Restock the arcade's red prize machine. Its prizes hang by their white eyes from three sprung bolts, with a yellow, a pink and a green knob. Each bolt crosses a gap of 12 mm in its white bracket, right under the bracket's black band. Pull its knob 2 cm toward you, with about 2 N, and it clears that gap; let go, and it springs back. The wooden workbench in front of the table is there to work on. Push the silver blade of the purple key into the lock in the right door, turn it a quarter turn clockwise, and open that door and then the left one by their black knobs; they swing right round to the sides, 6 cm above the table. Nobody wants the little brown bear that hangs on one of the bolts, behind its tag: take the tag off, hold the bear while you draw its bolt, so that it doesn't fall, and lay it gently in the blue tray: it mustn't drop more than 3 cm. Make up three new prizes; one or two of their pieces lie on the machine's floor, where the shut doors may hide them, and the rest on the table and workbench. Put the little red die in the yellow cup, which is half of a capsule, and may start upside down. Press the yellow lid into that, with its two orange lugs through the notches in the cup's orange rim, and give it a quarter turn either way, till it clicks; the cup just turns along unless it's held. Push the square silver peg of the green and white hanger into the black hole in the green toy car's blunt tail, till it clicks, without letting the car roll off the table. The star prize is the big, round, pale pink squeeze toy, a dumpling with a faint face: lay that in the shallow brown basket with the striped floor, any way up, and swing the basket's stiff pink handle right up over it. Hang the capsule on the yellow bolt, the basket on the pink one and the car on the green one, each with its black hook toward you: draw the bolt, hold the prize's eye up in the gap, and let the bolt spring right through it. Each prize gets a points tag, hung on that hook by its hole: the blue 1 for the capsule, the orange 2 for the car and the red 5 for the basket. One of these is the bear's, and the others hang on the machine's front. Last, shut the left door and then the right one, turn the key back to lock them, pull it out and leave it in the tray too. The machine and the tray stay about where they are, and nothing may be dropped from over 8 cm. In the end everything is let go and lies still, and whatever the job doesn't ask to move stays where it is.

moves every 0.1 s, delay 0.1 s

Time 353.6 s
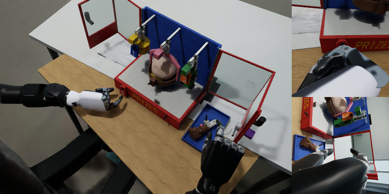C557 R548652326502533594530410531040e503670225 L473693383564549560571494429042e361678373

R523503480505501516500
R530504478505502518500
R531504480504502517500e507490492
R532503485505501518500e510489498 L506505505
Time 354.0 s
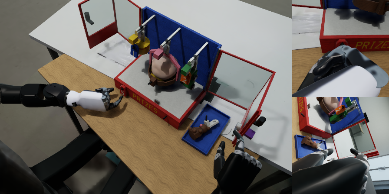C557 R557653319497525597551417523040e504669223 L473693383564549560571494429042e362678373

R533502489504500518500 L512510510
R534501497505499517500 L514511512
R535498502506498516500 L514506510
R522497504504498509500 L510501506
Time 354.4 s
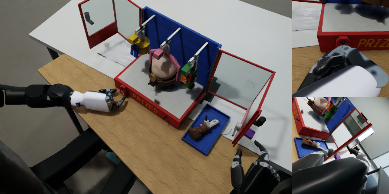C557 R570656314490516598571432518041e507666224 L475698386563550559571494430042e365679373

R518496507504498506500 L507500505
R518498508505497509500 L506499504
R519499509504498509500 L506500504
R515498509504498507500e505501523 L505499504e506503497
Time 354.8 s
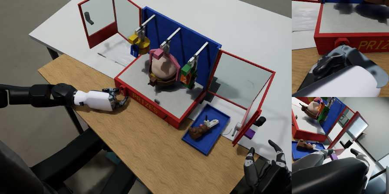C557 R579656315486509599579441517041e511664230 L478699387563550559571494430042e367679373

R508497507503499504500e501504517 L504499503e504503496
R506498506503499503500 L502499502
R505501507502498504500
R507500506502499504500
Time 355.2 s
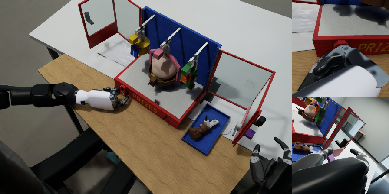C557 R582656317484505599582445516041e512664236 L479698388564549559570493429042e369680372

R506498506503499503500
R506498505503499503500e500502515
R506499506503499504500e500503516
R504499506503499503500
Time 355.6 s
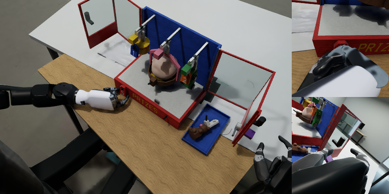C557 R585656318484502599584448515041e513663240 L479698388564549559570493429042e369680372

R500500505
R499498502
hold
hold
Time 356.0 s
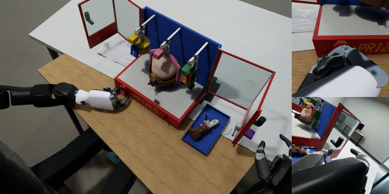C557 R586656319483500599585449515041e514664243 L479698388564549559570493429042e369680372

L500500500500500500460
L500500501500500500460
L500499500500500500475
L500499500500500500475
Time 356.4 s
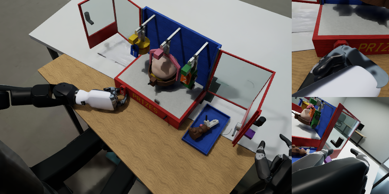C557 R586656319483500599585449515041e514664243 L479698388564550559570493429029e369680372

L500500500500500500475
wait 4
L498497497
L495494494
L492493490
L489493487
L485494480
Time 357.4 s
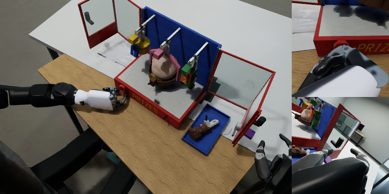C557 R586655319483500598585449515041e514664243 L478697386563550560571494430029e367680372

L481498475
L494493471497501501490
L507487469495501502490
L526472472495502500490
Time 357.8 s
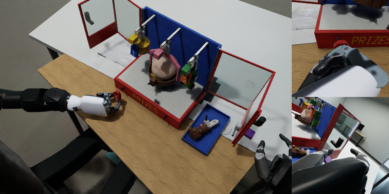C557 R586655319483500598585449515041e514664243 L474694378562551559572494430029e363681370

L540463475495503500490e541495511
L547456480496502499490e551489517
L549452483498502499490
L538464493
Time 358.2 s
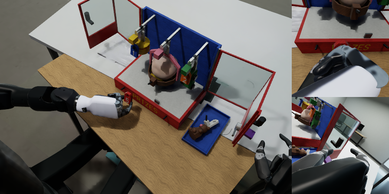C557 R586655319483500598585449515041e514664243 L487684371559559555572492431029e375679373

L526475500500502499490
L517488506e518480519
L510493506e511479520
L507494508
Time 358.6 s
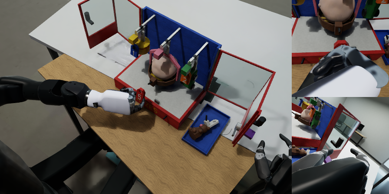C557 R586655319483500598585449515041e514664243 L496677369561560552570490430029e386675377

L506495509
L505498507
L505498506e505488510
L505498506e505487511
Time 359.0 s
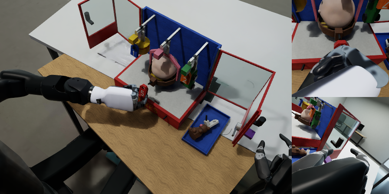C557 R586655319483500598585449515041e514664243 L498676372561559553570491430029e389671380

L505497508
L503498506
hold
hold
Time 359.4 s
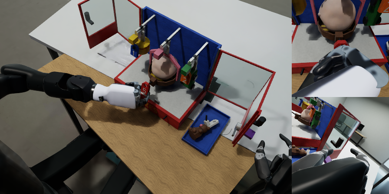C557 R586655319483500598585449515041e514664243 L500675374560559554571492430029e390668383

hold
hold
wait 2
L502500502
L505501505
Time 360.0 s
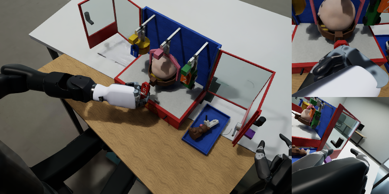C557 R586655319483500598585449515041e514664243 L500675374561559553570491429029e390668383

L506502507
L506502507
L505501504
L505500502e505495503
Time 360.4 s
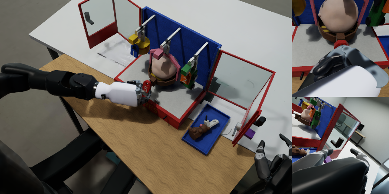C557 R586655319483500598585449515041e514664243 L501677377560559554571492430029e391667383

L505500502e505495503
L505501504
L504503504
L504505503
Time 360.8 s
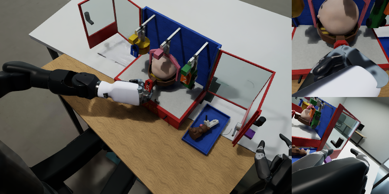C557 R586655319483500598585449515041e514664243 L503677379560559554571492430029e392666384

L503503501
L502501499
L502499498
L501499498
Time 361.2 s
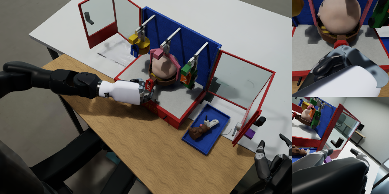C557 R586655319483500598585449515041e514664243 L504678380560559554571492430029e393666384

L501499498
L501499498
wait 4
L500500500500500500521
L500500500500500500521
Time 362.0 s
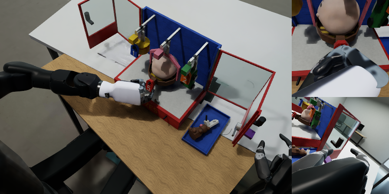C557 R586655319483500598585449515041e514664243 L504678379560559553571491430029e393666384

L500500500500500500512
L500501500500500500505
hold
hold
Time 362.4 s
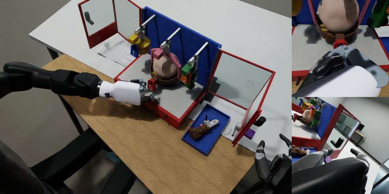C557 R586655319483500598585449515041e514664243 L504678379560559553571491430039e393666384

hold
hold
hold
hold
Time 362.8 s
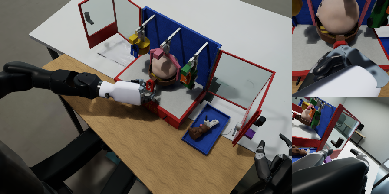C557 R586655319483500598585449515041e514664243 L504678379561559553571491430039e393666384

hold
hold
hold
hold
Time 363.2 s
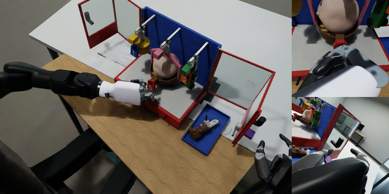C557 R586655319483500598585449515041e514664243 L504678379561559553571491430039e393666384

hold
hold
hold
hold
hold
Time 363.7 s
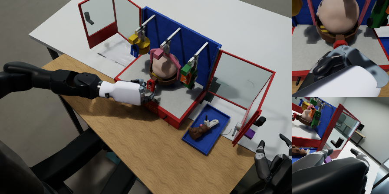C557 R586655319483500598585449515041e514664243 L504678379561559553570491430040e393666384

hold
hold
hold
hold
hold
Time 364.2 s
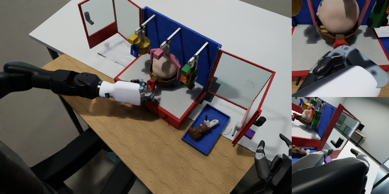C557 R586655319483500598585449515041e514664243 L504678379561559553570491430040e393666384

hold
L496496497500500501510
L492492493500500500510
L484484486500500500507
L477481484
L473482495495500495500
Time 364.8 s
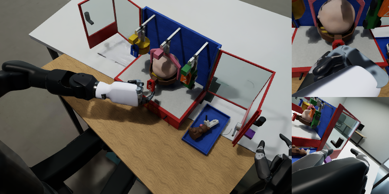C557 R586655319483500598585449515041e514664243 L501673375561558554570492429046e390666384

L470488510489499489500
L466497524488497489500
L464503527489496491500
L471504523491497494500
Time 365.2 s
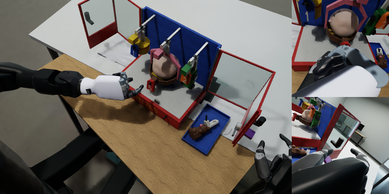C557 R586655319483500598585449515041e514664243 L491666377570555547568472432046e380668385

L472503523492497494500
L470500525491497492500
L470502526491496493500
L470504527492496494500e472513483
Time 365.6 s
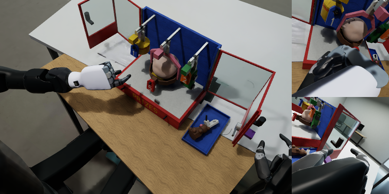C557 R586655319483500598585449515041e514664243 L481664385576551541564456437046e369670383

L469502526492496493500e474516479
L468504526490495493500
L469504524490496493500
L469502525491496492500
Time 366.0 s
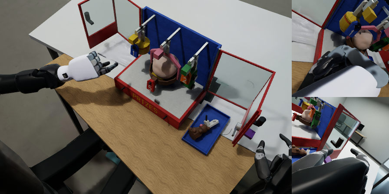C557 R586655319483500598585449515041e514664243 L470662394580546539560441446046e360674377

L468500527491496492500e483513479
L468501526491496493500e486515477
L468502525490495492500
L470503522490496492500
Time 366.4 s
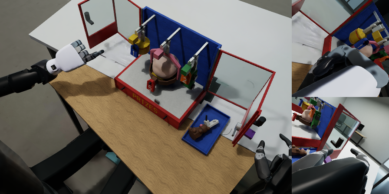C557 R586655319483500598585449515041e514664243 L458660405584540538554429455046e354677372

L470501523491497492500
L469499524492496492500e492507486
L469499525492496492500e494508485
L470500524490496490500
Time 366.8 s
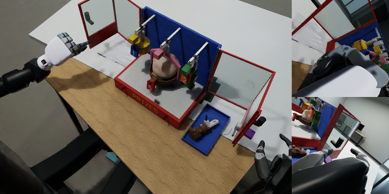C557 R586655319483500598585449515041e514664243 L447658414587533537546418466046e350679368

L471501524490496491500
L473499522491497492500
L474498524492497491500
L474497527491496490500
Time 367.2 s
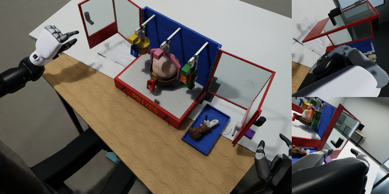C557 R586655319483500598585449515041e514664243 L437657423590526536535408479046e348680365

L479498523492496492500
L485497525491496492500
L489496531488496490500
L493496524492497493500
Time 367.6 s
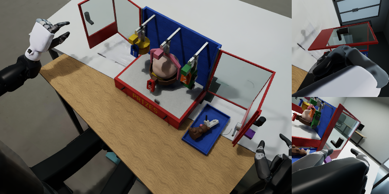C557 R586655319483500598585449515041e514664243 L428657434590520538524403494046e349680365

L508494522493498495500
L517496527491498494500e530502510
L514494519494499495500e525502507
L518495511498500497500
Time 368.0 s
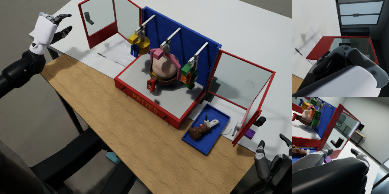C557 R586655319483500598585449515041e514664243 L430657443590519540518402506046e356681368

L520499509
L517499507
L516498506
L515499506
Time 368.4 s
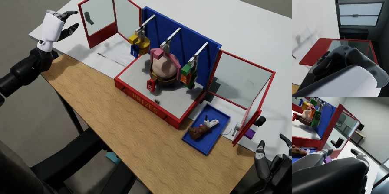C557 R586655319483500598585449515041e514664243 L436658447590518540516402508046e363681370

L514499505
L512497503
L509498503
L509498503
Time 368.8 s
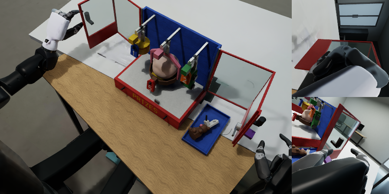C557 R586655319483500598585449515042e514664243 L440658448590518540516402508046e367680372

L509499503
L509498502
L508498502
L506498501
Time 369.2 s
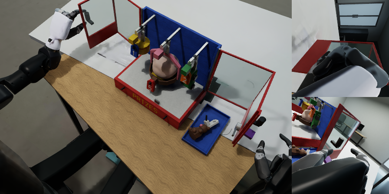C557 R586655319483500598585449515042e514664243 L442659450590518540516402508046e370679373

L503498500
L502498500
L501499500
L501499500
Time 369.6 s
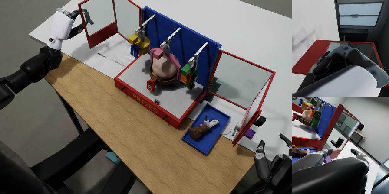C557 R586655319483500598585449515042e514664243 L443659450590518540516402508046e371679373

L501498499
L501498499
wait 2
L502500500500500500476
L505500501500500500476
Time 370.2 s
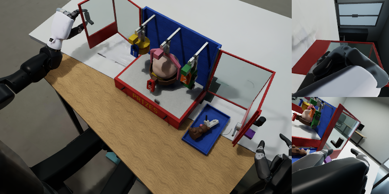C557 R586655319483500598585449515042e514664243 L443659450590518540516402508043e371679373

L504500501500500500490
L503501500499500500494
L503501499499500500494
L503502500499500500494
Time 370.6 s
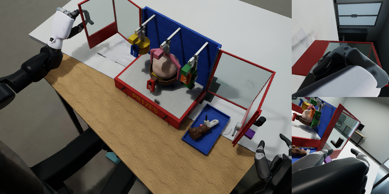C557 R586655319483500598585449515042e514664243 L444658450590517540515401507036e371679374

L503503500499500500504
L503501499
L503501499
L502501499
L502502499
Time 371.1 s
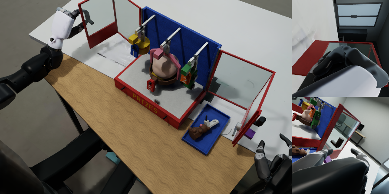C557 R586655319483500598585449515042e514664243 L444658450590517541515401507036e371679373

L502502499
L502501499
L502501499
L502501499
L502501499
L502501499
L502501499
L502501499
R500500500500500500494 L500501493500502501500
R500500500500500500494 L498501486500503501500
L496502475499505501500
L494502466500507500500
L495502459501508500500
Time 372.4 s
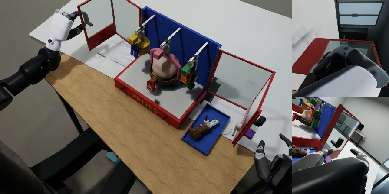C557 R586655319483500598585449515041e514664243 L443658446591518538515402509036e368681371

L497502455501509500500
Re497505505 L499502462501508501500
Re496505506 L502502461501508501500
L505502458501508500500
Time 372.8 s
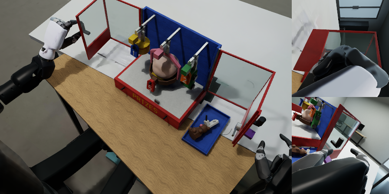C557 R586655319483500598585449515041e513664243 L441658433593518531516402508036e361684364

R500502501 L505502462502508500500
L509502461502508500500
L512501458501508501500
L512501463501508501500
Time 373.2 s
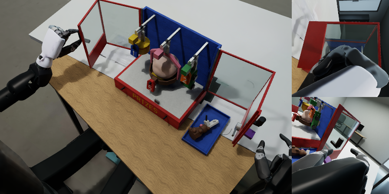C557 R586655320482499598585449515041e513665244 L442658421595517525516402506036e357687359

L515501463501509500500
L518501462500509500500
Re497504505 L518501466500508501500
Re496505506 L519501468500507501500
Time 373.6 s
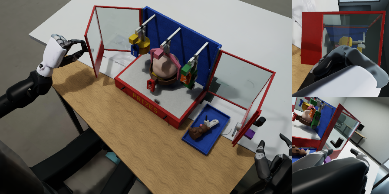C557 R586655319482500598585449515041e513665244 L447658408597517516517402504036e356689354

L520500469501506500500
L517500475501505499500
L519500478500505499500
L521499478500505500500
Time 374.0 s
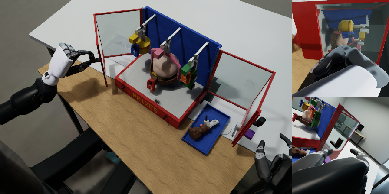C557 R586655320482499598585449515041e512666246 L455658396598517507517401502036e360691351

L520499480500505500490
L521499483501504500490
L525499482501505500504
L523499484501505500500
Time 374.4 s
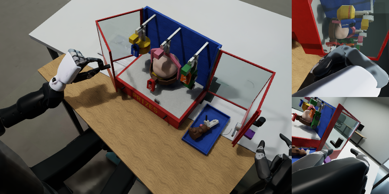C557 R586655320483499598585449515041e512666246 L463658388598518500518402502036e365692349

R498500507 L524499487501505499490
R497500514 L528499487501505499490
R497498514e497504514 L525499489501504499490
R496498516e496504515 L523498492501504500490
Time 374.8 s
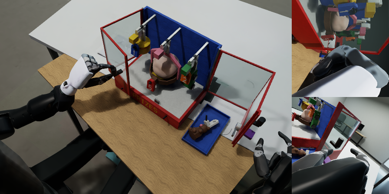C557 R586656322483500598585449515041e512666248 L474658381598517492518402501036e373692350

R496498517 L521498494502503500490
R496498517 L519498495502503499490
R498498509 L510499498
R498499509 L506499500
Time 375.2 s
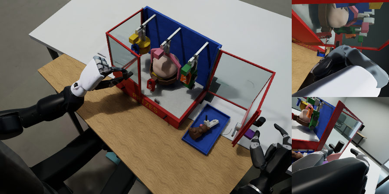C557 R584655328482499598585449515041e511667253 L483658378598518487518402500036e381692351

R498500511 L505499500501501499504
R497499512 L506499500
R498499509 L504499500
R499500507 L503499500501501500500
